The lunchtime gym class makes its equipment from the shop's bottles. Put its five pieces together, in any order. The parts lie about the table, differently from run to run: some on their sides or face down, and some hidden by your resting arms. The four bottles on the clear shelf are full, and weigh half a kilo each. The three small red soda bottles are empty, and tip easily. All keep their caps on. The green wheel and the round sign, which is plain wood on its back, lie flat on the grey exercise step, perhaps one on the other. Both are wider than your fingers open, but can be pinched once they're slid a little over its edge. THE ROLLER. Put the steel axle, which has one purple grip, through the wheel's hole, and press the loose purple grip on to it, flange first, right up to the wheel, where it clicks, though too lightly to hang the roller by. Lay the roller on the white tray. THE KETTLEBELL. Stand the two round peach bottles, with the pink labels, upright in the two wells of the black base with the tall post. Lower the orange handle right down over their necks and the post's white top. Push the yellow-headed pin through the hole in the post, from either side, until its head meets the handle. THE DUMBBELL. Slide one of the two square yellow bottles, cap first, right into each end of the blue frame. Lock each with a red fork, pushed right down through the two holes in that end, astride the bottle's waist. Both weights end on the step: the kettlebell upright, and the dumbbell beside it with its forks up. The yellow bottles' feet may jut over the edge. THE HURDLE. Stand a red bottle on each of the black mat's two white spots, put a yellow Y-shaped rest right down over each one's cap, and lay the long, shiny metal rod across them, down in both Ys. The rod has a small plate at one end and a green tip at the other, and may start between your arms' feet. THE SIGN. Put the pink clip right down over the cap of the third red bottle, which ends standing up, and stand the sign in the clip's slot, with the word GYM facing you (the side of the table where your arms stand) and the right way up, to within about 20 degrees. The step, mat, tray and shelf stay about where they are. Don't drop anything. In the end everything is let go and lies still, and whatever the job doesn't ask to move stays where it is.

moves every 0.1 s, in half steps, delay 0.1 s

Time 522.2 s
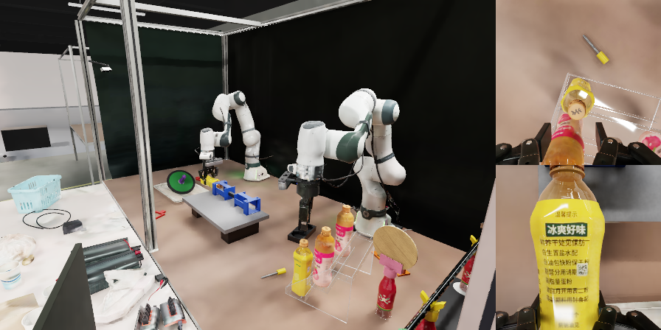C516 R440659685500600499419499441056e476530782 L556619469499600500535500594054e638529553

R484490495
R490494501
R494496502
R494496502
R494496502
R494496502
R494496502
R494496502
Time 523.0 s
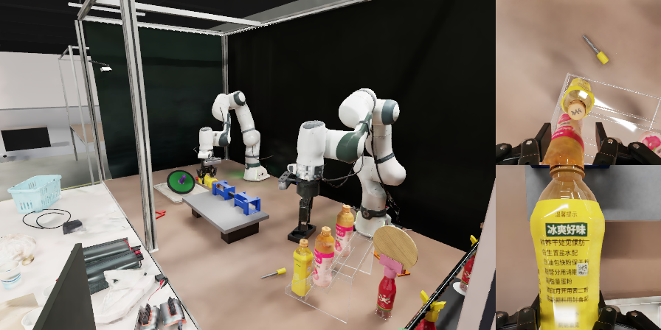C516 R438657683498600498419498442056e476531781 L556619469499600500535500594054e638529553

R494496502
R494496502
R496496502
R496498502
R496498504
R498498504
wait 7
R502498498
R508498494504502504490
R511498489504502504490
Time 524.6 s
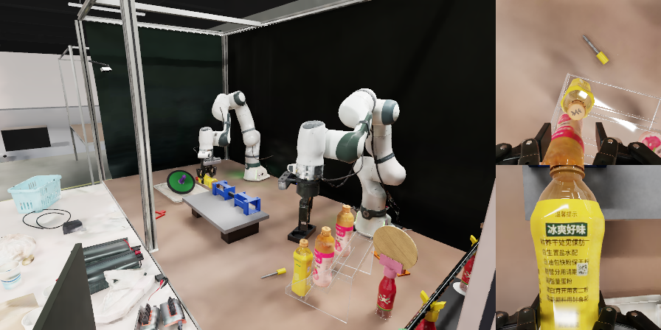C516 R438657683497600498419497442056e476531781 L555619469499600500535500594054e638529553

R513498487504500506490
R513496485504500506490
R511496487506500506490
R509496489506502504490
R509496487506502504490
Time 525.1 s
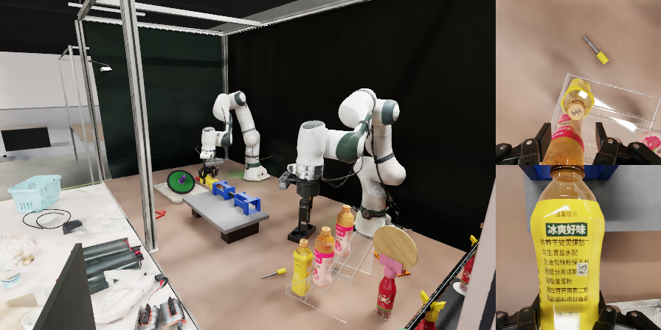C516 R441657680495600500418496442056e477531779 L555619469499600500535500594054e638529553

R505498490
R505500490
R507502490
R509502487
R511504483
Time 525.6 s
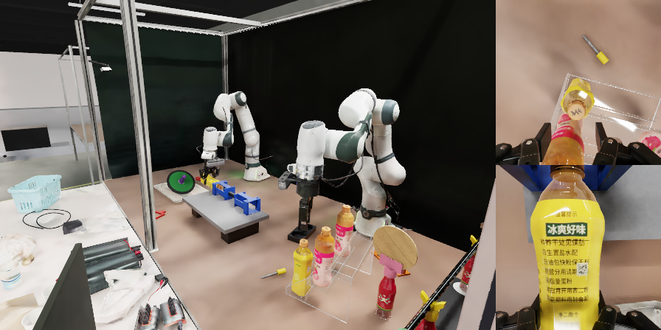C516 R443656678493600502418495443056e478531777 L555619469499600500535500594054e638529553

R515504479
R517506477
R519508475
R519510475
R518510473
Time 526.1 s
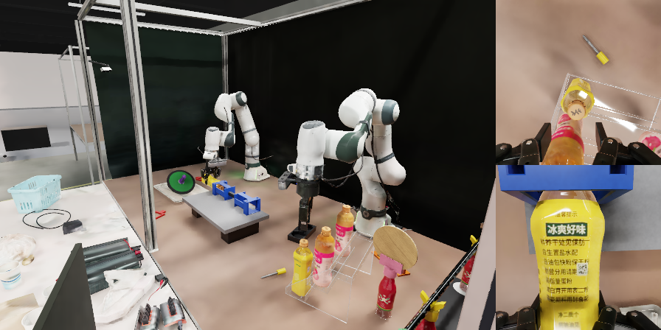C516 R445655674491600502418494443056e478531775 L555619469499600500535500594054e638529553

R518512473
R520514473500498494490
R520514471500498492490
R522514469500500492490
R522512467500500492490
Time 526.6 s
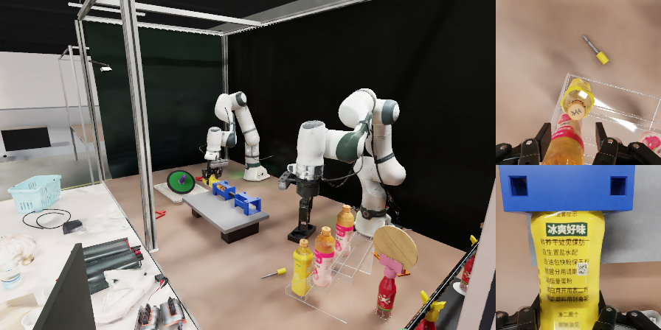C516 R447655671490600503418494443056e478532773 L555619469499600500535500594054e638529553

R522512465498500494490
R524512464498500494490
R522512465500500494490
R522512467500500494490
R522512465500500494490
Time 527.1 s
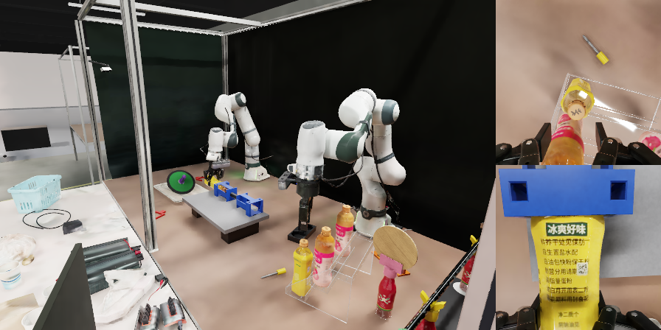C516 R451655667490600502418493443056e476533770 L555619469499600500535500594054e638529553

R522512465500498492490
R522512467500498492490
R522512467500500494490
R522512467500500494490
R520512469500500494490
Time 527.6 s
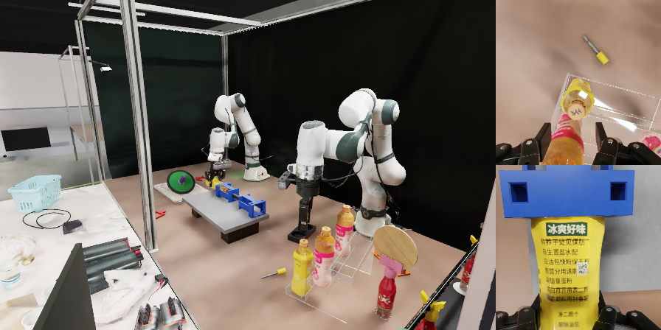C516 R454655662491600502418494443056e475535768 L555619469499600500535500594054e638529553

R520512471500500494490
R516512473500500494490
R517512475500500494490
R515514477500498494490
R515514479502498494490
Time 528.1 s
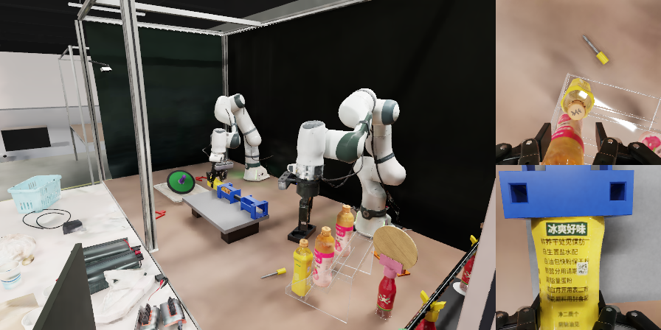C516 R456655659491600502418493443056e475536765 L555619469499600500535500594054e638529553

R513514481502500494490
R511512483502500494490
R509512485
R507512488
R507514490
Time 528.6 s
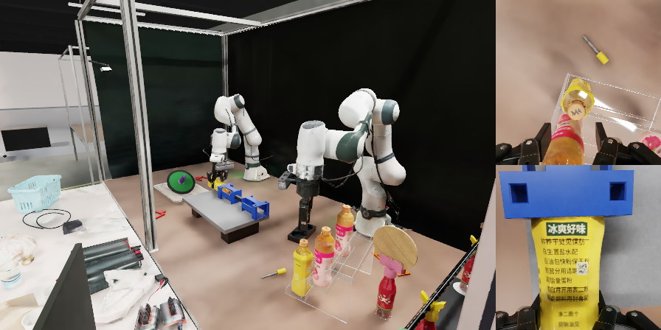C516 R457655657491600502418494443056e474537764 L555619469499600500535500594054e638529553

R507514492
R507514492
R507514492
R507514492
R507514492
R507512492
R504510496
R502508500
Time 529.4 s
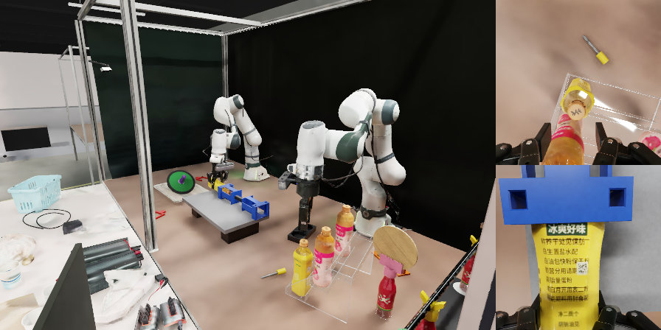C516 R458656656493600502418495443056e473538763 L555619469499600500535500594054e638529553

R500504504
R500500504
R500500506
R500500506
R500500506
R500500508
R500500508
R500500508
R500500508
R500500504
R502500500
R504500496500498500490
R504500492
R505502488500496500490
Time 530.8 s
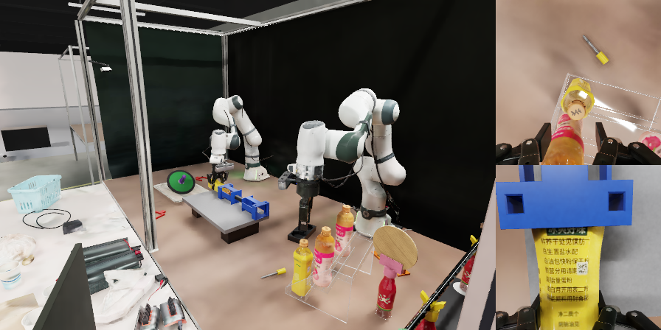C516 R458656655494600502418496443056e471539763 L555619469499600500535500594054e638529553

R505502486
R505502484
R505502484
R507502482
R509502479
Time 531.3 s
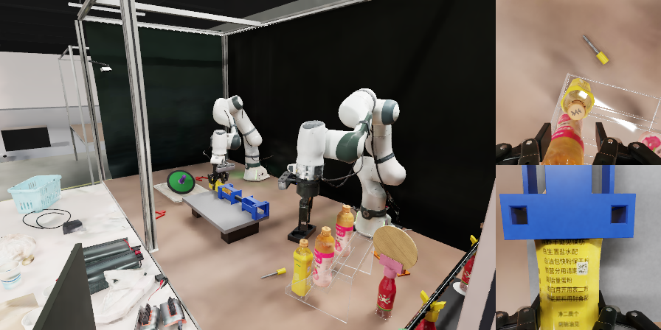C516 R459656654493600502419496441056e471540762 L555619469499600500535500594054e638529553

R511502477
R513502475
R513502475
R513502475
R511502477
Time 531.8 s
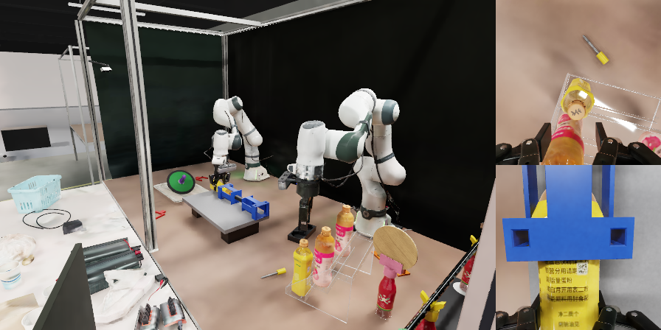C516 R462656650493600502419496441056e471541759 L555619469499600500535500594054e638529553

R511502477
R511502477
R511502477
R513502475
R511502477
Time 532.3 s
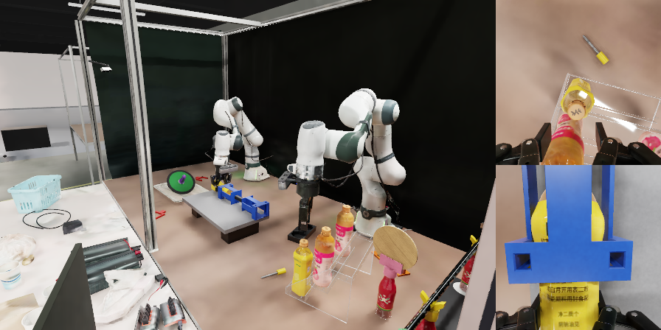C516 R464656647493600502419496441056e471543757 L555619469499600500535500594054e638529553

R509502481
R507502482
R507502482
R505502484
R507502484
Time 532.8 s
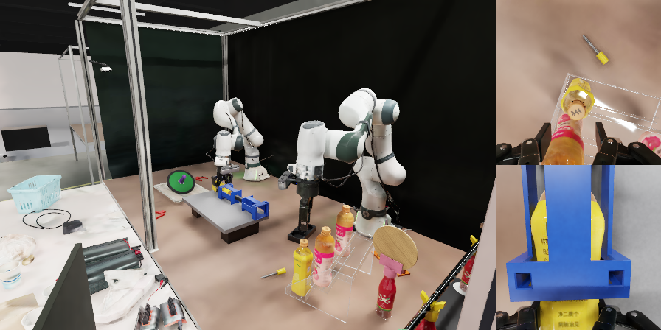C516 R466656644493600502419496441056e471544755 L555619469499600500535500594054e638529553

R507502484
R505502488
R502502492
R502502494
R502502494
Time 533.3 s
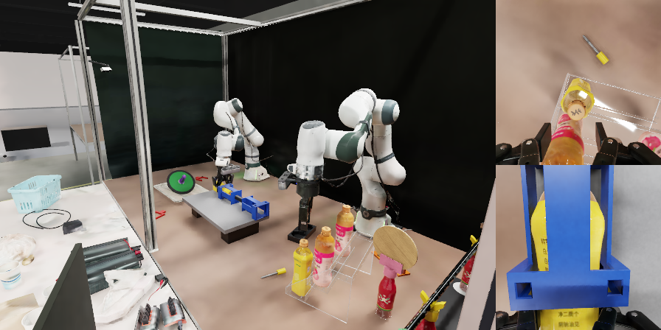C516 R467656643493600502419496441056e471545753 L555619469499600500535500594054e638529553

R502502494
R502502494
R502502494
R502502494
R502502494
R502502496
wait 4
L500522500
L500544500
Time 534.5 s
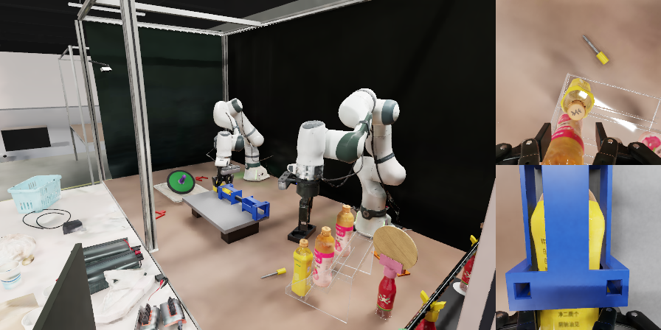C516 R467656642493600502419496441056e471545753 L555619469499600500535500594054e638529553

L500562500
L498570498
L496556496
L492550493
L487546491
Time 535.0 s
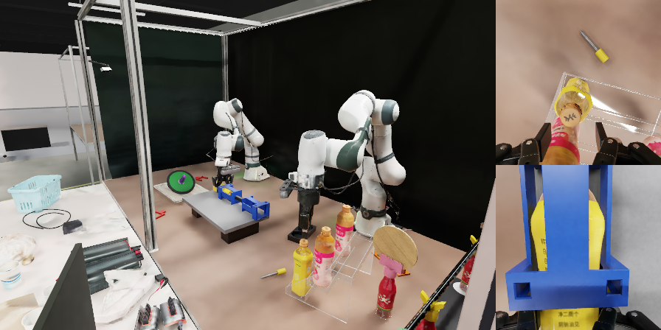C516 R467656642493600502419496441056e471545753 L557628470500600500535500594054e638529553

L485544489
L485542489
L485540489
L483536489
L483532489
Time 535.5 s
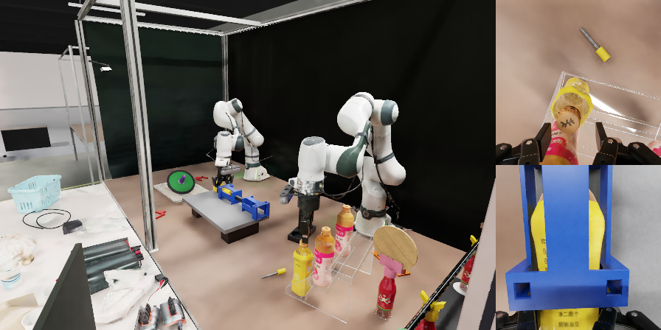C516 R467656642493600502419496441056e471545753 L558633470500600500535500594054e637529553

L483532491
L483532491
L483528491
L483524491
L483518491
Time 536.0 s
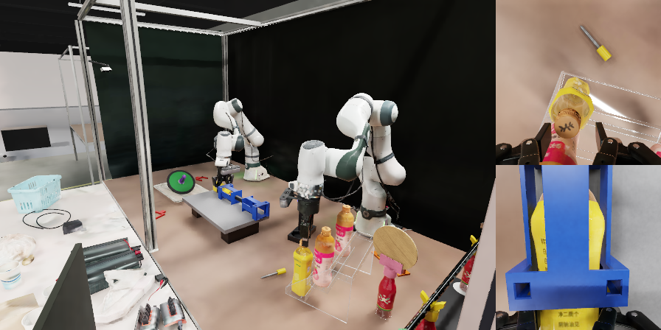C516 R467656642493600502419496441056e471545753 L558636470500600500535500594054e637530552

L481516491
L483514491
L485512491
L485510491
L485508491
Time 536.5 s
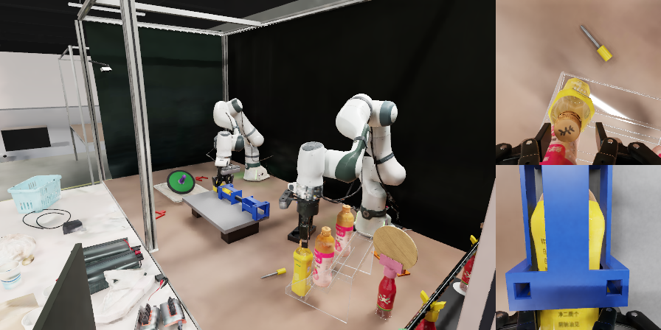C516 R467656642494600502419496441056e471545753 L557637470500600499535500594054e636530552

L485508491
L485508491
L485508491
L485508491
L485508491
L487504491
L490502493
L494498494
L496498496
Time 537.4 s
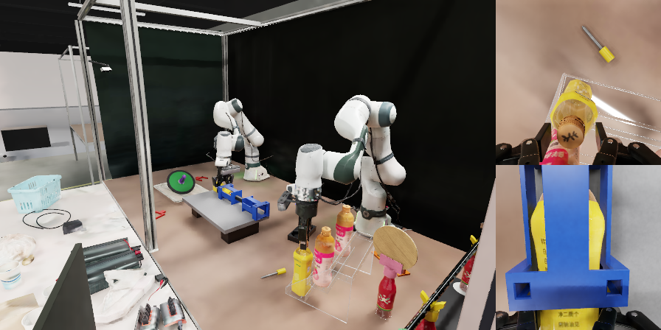C516 R467656642494600502419496441056e471545753 L556638469500600499535501594054e635531551

L496496496
L496496496
L496498496
L496498498
L496498498
L496498498
L496498498
L498498496
L498498496
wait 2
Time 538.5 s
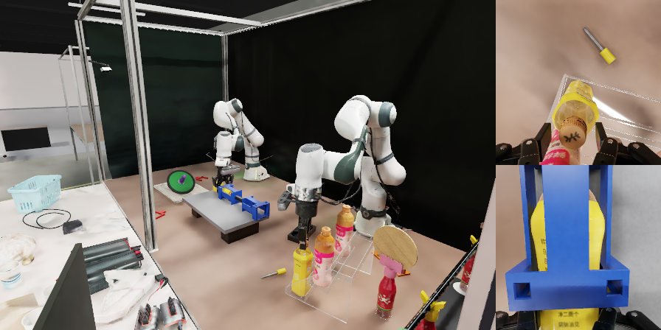C516 R467656642494600502419496441056e471545753 L556638469499600500534500594054e635531551

L498500500502502500460
L500500500502502500460
L502494500502502500460
L502488502502502500461
L504476502502502500470
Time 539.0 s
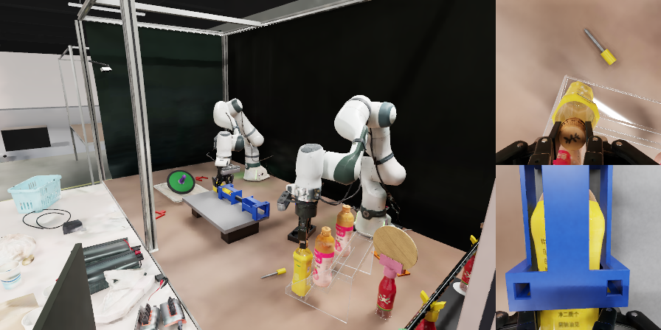C516 R467656642494600502419496441056e471545753 L555638469499600500534500594030e634531551

L504464502502502500470
L504444502502502500470
L502424500
L502402502
L504386504
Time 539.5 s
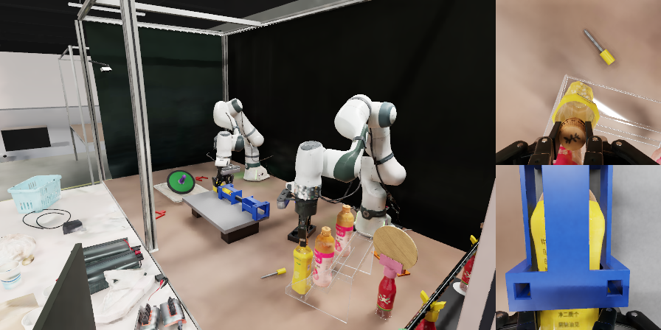C516 R467656642494600502419496441056e471545753 L555635468500600501534499594030e635531551

L508390506
L513396509
L517422509
L519444509
L519460509
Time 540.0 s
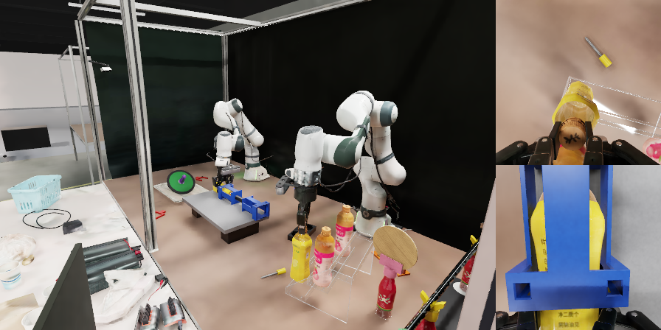C516 R467657642494600502419496441056e471545753 L553623468499600501535499594030e636530552

L519466509
L517468509
L516468507
L514474505
L512482503
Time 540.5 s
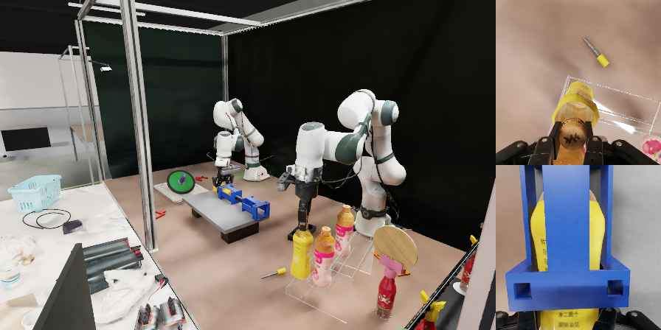C516 R467657642494600502419496441056e471545753 L554620468499600502534499594030e637530552

L510488503
L510492503
L510492501
L510494501
L510496501
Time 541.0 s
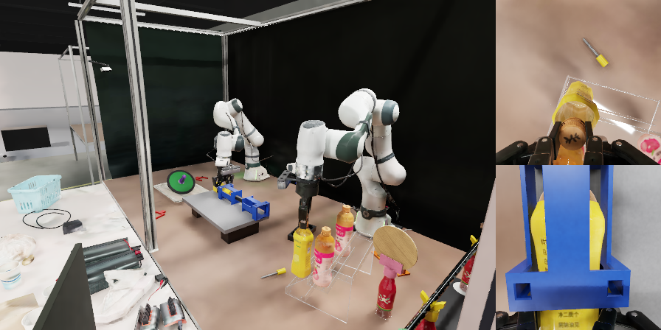C516 R467657642494600502419496441056e471545753 L554619469498600502534499594030e638529553

L508496502
L508498502
L508498502
L510498499
L510498499
L510498499
L510498499
L510498499
L508498500
L508498502
L506500504
L504500504
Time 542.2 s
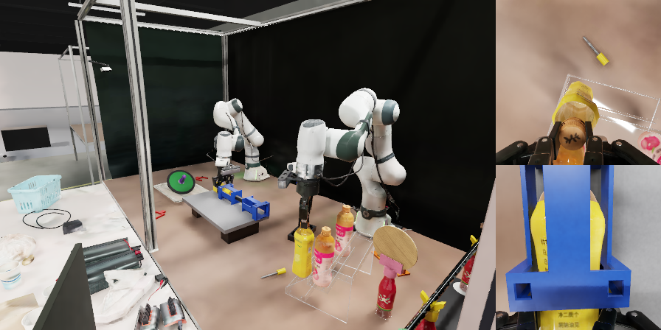C516 R467657642494600502419496441056e471545753 L555618468499600501535499594030e638529553

L504502502
L502502502
hold
R498498500500500500516 L485490525
R498498500500500500516 L469480546498502498490
R498498500500500500516 L454470567
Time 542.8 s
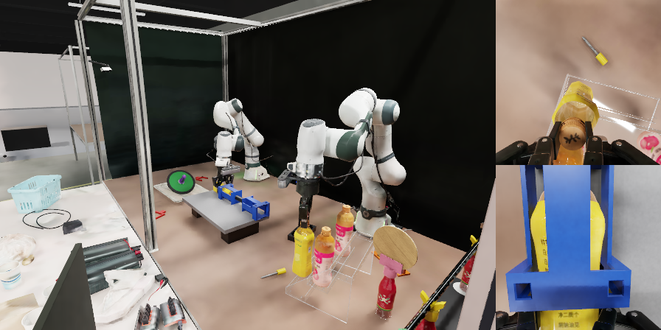C516 R468657642494600502419496441059e471545753 L555618470499600501536499593030e639529554

R498498500500500500510 L459474557
R498492500 L458476561498498500490
R498488500 L456478561
R498482500 L450480567
R498484500 L459486553
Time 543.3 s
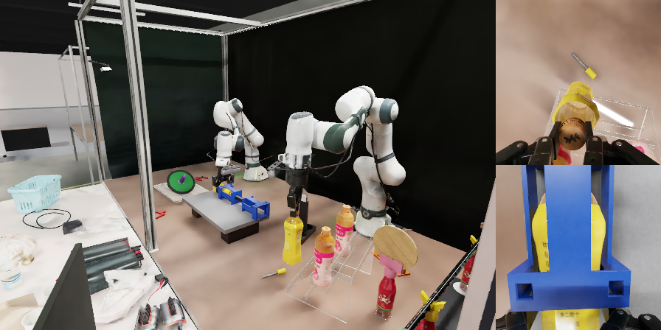C516 R468656642493600502419496441072e471545753 L547613481499600501539500592030e639528557

R498478502 L455486557498496498490
R500472502 L451484557498498498490
R500466502 L446480565
R500470502 L455482549498498498490
R502458502 L451482551
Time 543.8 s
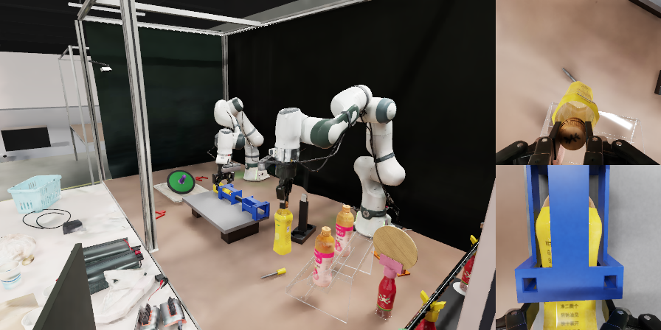C516 R468652642492600501420494441072e472543754 L539610494499600501542500591030e639527560

R504448500 L447482553498500498490
R504436500 L440480562
R502446498 L447484547
R500432498500502496500 L443486550498500498490
R498420496500504496500 L439488552498500498490
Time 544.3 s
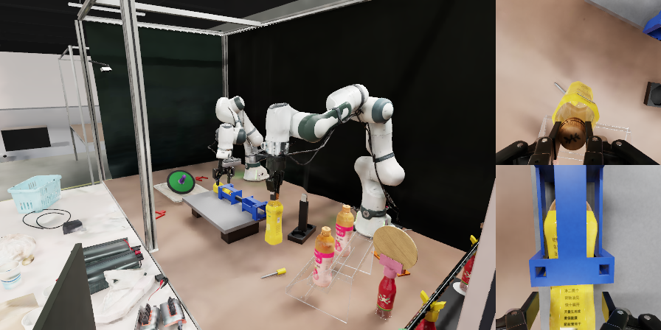C516 R468644642491600501419493442072e474540756 L531607505499600501545500589030e637527562

R496404496498506496500 L431488558498502498490
R496420496498504496500 L439494544
R474430500496506496494 L433496546498500498490
R452442501496510496494 L429498548498500498490
R434446502494514496494 L421498557498502498490
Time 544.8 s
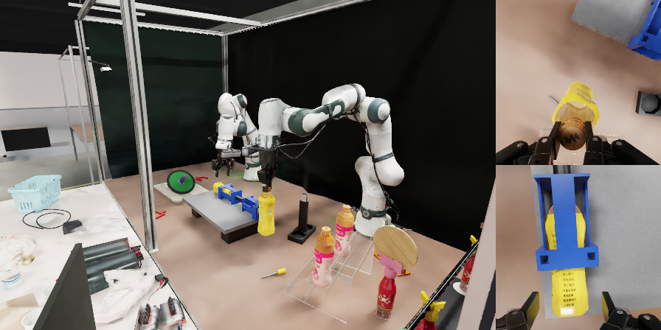C516 R467632642489599500417491446069e478536760 L524603517498600501549500587030e636527564

R446458501496510494500e505492510 L430500542
R440466500494512494500 L427500547
R430474498492516494500 L425498549498498498490
R414478497490518497500 L417496557498500498490
R430482494490516497500 L429500544
